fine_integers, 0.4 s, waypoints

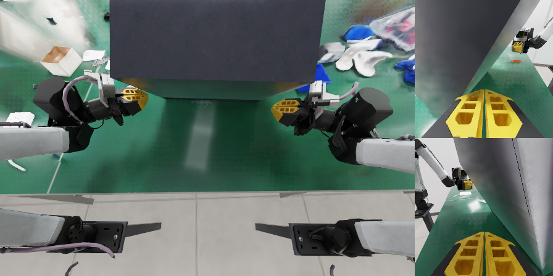R 326 -188 192, 31 95 -2, 95 -31 1, 0. L 361 186 197, 38 -92 -3, -92 -38 -2, 0. Camera 53 -1 563, 44 1 -90, 1 -100 -1
32597,-18779,19163,-14546,-10666,-14345,0,36115,18639,19655,15138,-10287,14866,0

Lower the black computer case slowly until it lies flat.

34601,-20121,19076,-15472,-9928,-14879,0,35372,18524,18843,15175,-10245,14708,0
